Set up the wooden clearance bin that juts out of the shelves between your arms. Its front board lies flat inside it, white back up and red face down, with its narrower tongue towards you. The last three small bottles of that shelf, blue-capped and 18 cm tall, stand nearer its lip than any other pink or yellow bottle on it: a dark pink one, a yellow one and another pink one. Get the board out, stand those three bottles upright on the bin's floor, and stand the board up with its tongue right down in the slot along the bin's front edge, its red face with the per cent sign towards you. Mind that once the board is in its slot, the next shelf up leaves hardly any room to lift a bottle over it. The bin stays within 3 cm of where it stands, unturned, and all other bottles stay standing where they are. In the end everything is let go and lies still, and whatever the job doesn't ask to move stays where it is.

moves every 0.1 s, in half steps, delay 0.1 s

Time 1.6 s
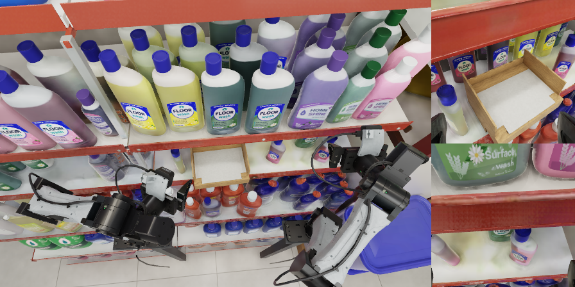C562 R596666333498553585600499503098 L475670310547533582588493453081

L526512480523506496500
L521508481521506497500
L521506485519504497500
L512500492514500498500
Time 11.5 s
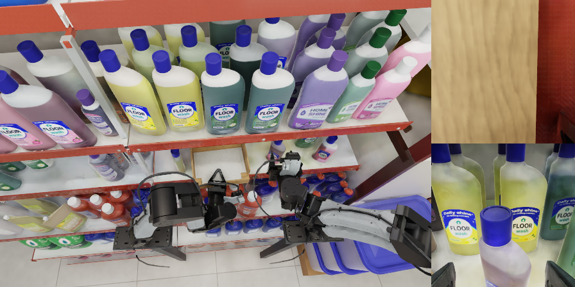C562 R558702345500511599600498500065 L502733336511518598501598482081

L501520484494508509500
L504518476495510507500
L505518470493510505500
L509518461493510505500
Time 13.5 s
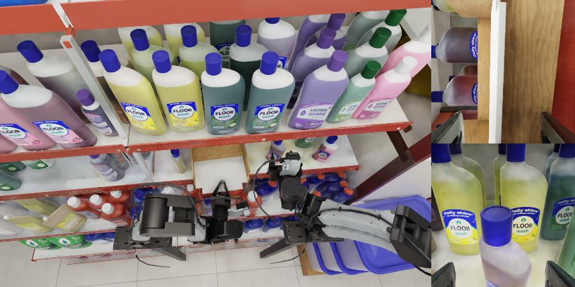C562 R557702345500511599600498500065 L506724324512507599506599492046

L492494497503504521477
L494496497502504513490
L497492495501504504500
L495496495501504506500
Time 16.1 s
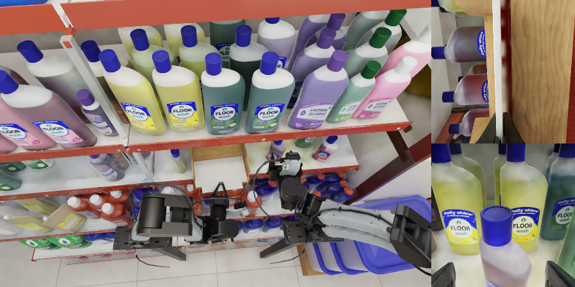C562 R557702345500510599600499500065 L504722324512506599499600494003

R495500552 L506476489
R494496562 L508470489
R490490561 L512460488501500492498
R486484557 L512452488502496490498
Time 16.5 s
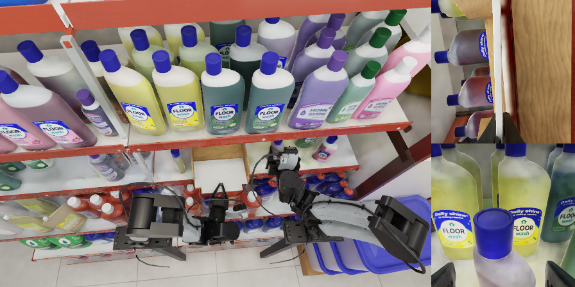C562 R558705353502513599600497499065 L503720322515508599493599493003

R488484545 L512444488502494488498
R490484537 L514436488502494478498
R493482527 L514430488501492470498
R496480524 L514422488503492468498
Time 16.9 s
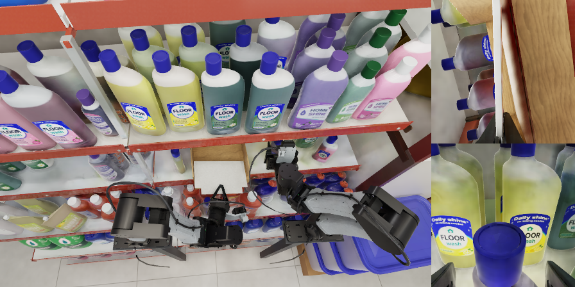C562 R557706358500514599600496500065 L504717319516511598480598492003

R497478518503502505490 L516420491503490460498
R497478516503502505490 L513416494507488459498
R500480514503502505485 L515392492505490448498
R500482512504504503490 L514372488502496440498
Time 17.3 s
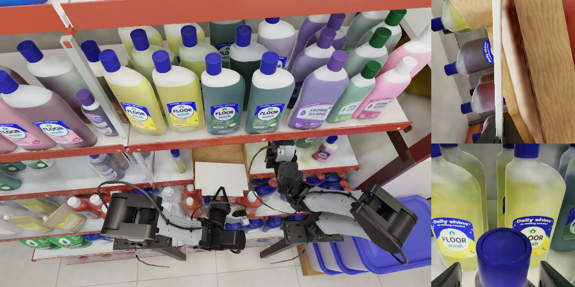C562 R556705359499514599600496501051 L504714316519515597480597488003

R502482513504504503483 L513356486498500431498
R502486511502502502487 L511356484494504430498
R503492507502502502460 L510362479490508427498
R500496502502500500465 L507374481488510429498
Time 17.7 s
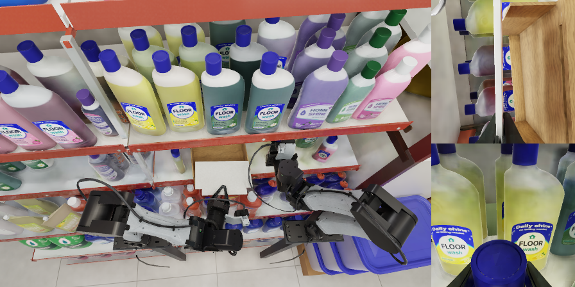C562 R557703360501513599600497500031 L508699312532517593506598481003

R498498500502500500470 L493394493489506443498
R498498500502500500470 L484410497488506449498
R499494496500500502470 L484414497486506449498
R499490492 L484414499485506447498
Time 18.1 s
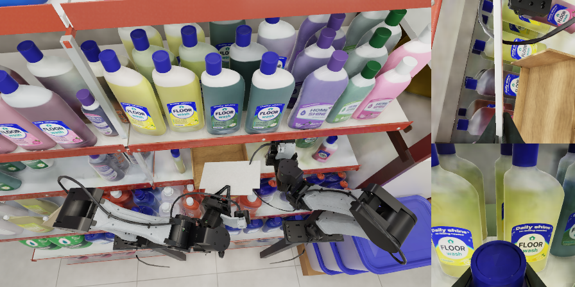C562 R556703360500513599600497500030 L509687308547516587526591469003

R500484488 L484414501485508447498
R500480488 L483416503483508446498
R498480489505500505490 L483418503483508446498
R499480494505502505490 L483418505481508446498
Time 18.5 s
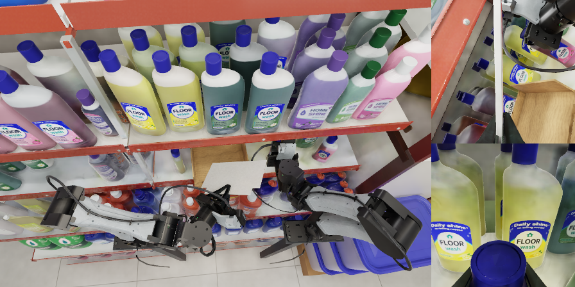C562 R557703359500515599600495501030 L509677305561511579541581457003

R499484496505502505490 L481420507481508444498
R501482496505502505490 L480418509479508444498
R501484496505502505490 L480420511477510443498
R501484496505502505490 L480420513475510443498
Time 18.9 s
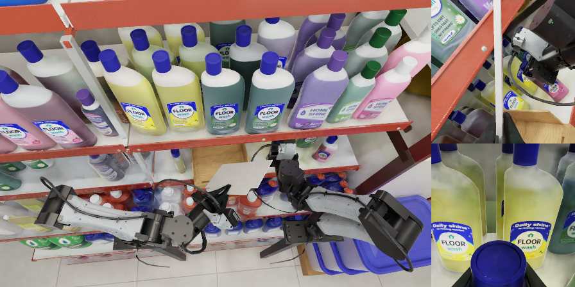C562 R557703359499514599600496501030 L509668303572503570551566445003

R500488498503504505490 L478420512475510443498
R502492498 L478420512475510443498
R502492500 L476420512475512443498
R502494502 L476420512473512443498
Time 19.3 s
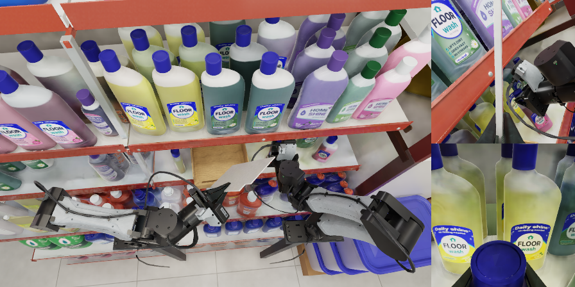C562 R557702358501513599600497500030 L509659301579491560556548433003

R500496502 L474418512473514443498
R498496502 L474418512473514445498
R498496502 L471418513473516445498
R498496502 L469416513473516445498
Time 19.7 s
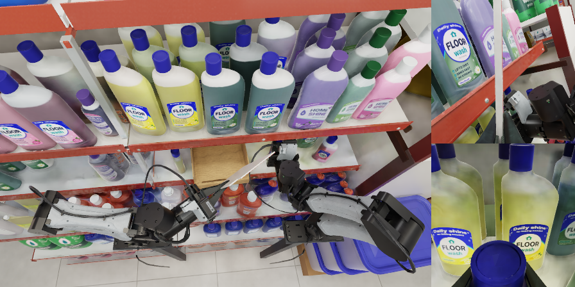C562 R557701358501513599600498499030 L508650299583478551555528422003

L469416513471516442498
L467416513471518442498
L467420513471518446498
L467422513473520447498
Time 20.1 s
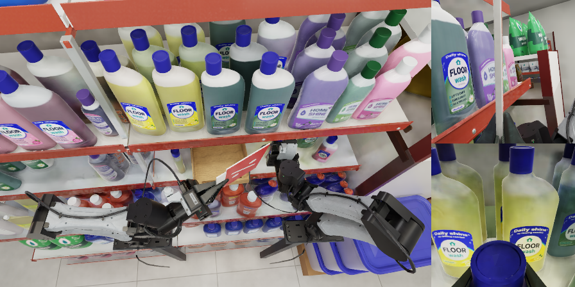C562 R557701358501513599600498499030 L506640298582463543549508413003

L467420515473520447498
L467426517474518451498
L471438517476514461498
L473442518477510466498
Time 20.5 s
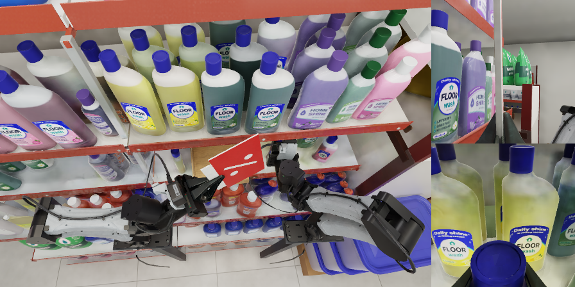C562 R557701358501513599600498499030 L504632296579449535536492407003

L470440521479506466498
L467438525481504466498
L467438525481502468498
L467442525482498473498
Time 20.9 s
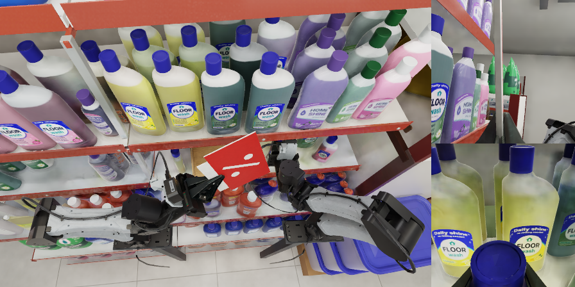C562 R557701358501513599600498499030 L504629296577445532529485405003

L465440525485498471498
L463434526485498469498
L463432526483500469498
L465438527485498471498
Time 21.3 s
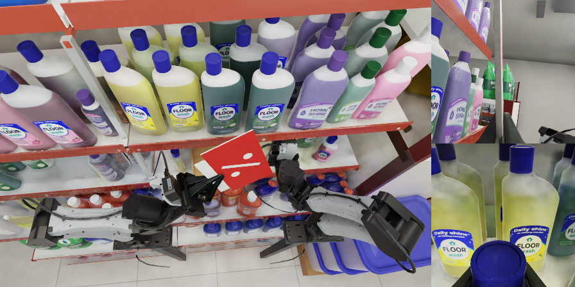C562 R557701358501513599600498499030 L503628295576442530524482405003

L463438526486494473498
L463440526486492475498
L465442528488492478498
L465442528488490478498
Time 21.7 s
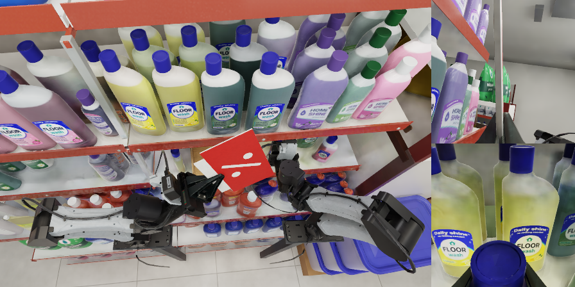C562 R557701358501513599600498499030 L503627295575441530522480404003

L463442526488490478498
L469456525489490482498
L480476521490492490498
L487490516493494495498
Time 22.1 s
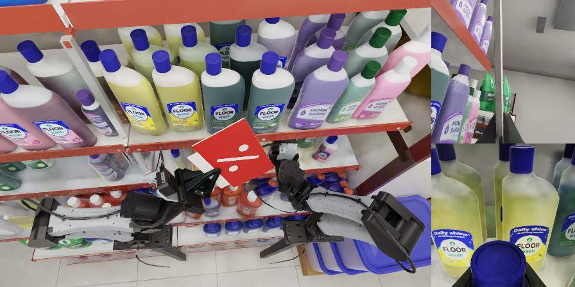C562 R557701358501513599600498499030 L501621297570437533523475406003

L492496509
L495498503
L498498500
L498498498
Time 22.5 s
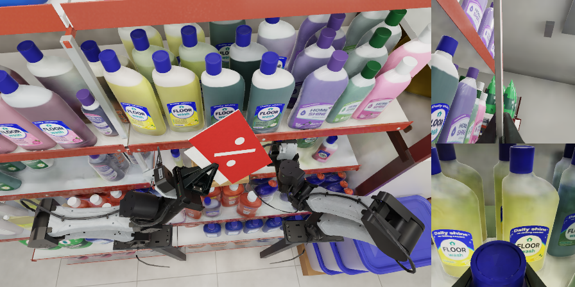C562 R557701358501513599600498499030 L500621299569437537524472407003

L498496498
L498498498
hold
hold
hold
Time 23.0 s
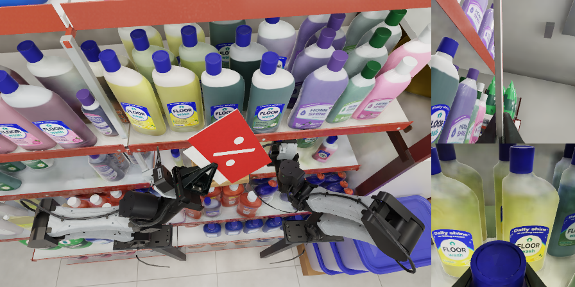C562 R557701358501513599600498499030 L500621299568437537524472407003

R493498483504496499490
R486496465510490500490
R480482452513488498490
R481482446508490491490
R479476446500492488490
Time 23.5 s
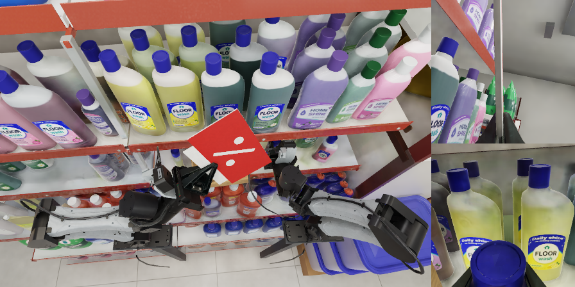C562 R550695352490505599599502510030 L500621299568437537524472407003

R478470450496494489490
R477456447497496495490
R475442445497496504490
R482452450497500506490
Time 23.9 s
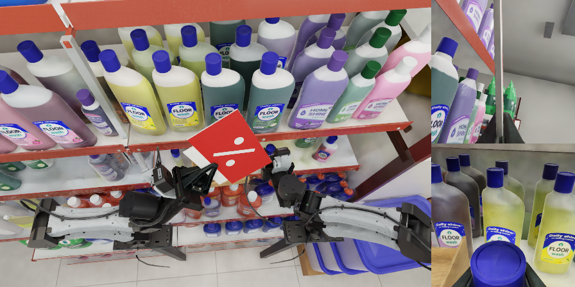C562 R542690341480510597598494521030 L500621299568437536524473407003

R484460451499502508490
R481464446499502506490
R478464441499500506490
R468466452499502508490
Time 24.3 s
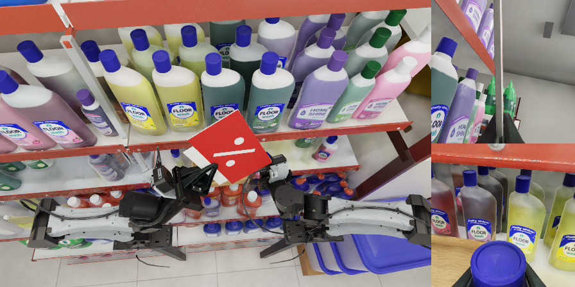C562 R536684330471513595595493530030 L500621299568437536524473407003

R456472462501504508490
R458484473501506508490
R451496479501506504490
R443498486502506502490
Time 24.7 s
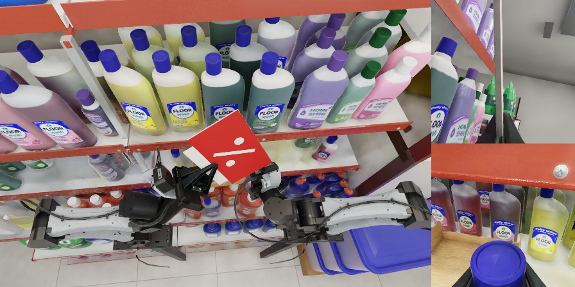C562 R526680324467513594594496534030 L500621299568437536524473407003

R431496488502506502490
R453500492502506502490
R450502498502506502490
R441502500504506503490
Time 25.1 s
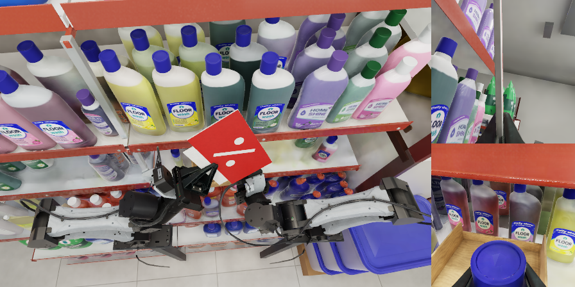C562 R515680321465513593594497535030 L500621299568437536524473407003

R431504502
R429510510503504494490
R428512520504504490490
R452510520503502492490
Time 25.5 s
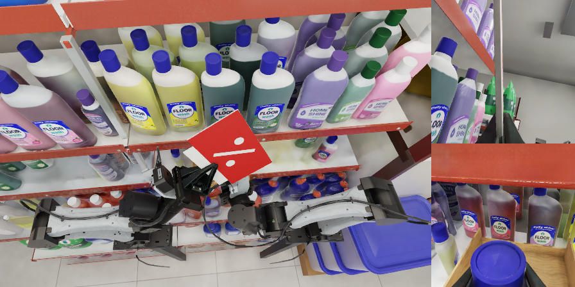C562 R501679321464511593593501536030 L500621299568437536524473407003

R477514541502504490490
R494514562502504490490
R493516576502504490490
R492518574502502488490
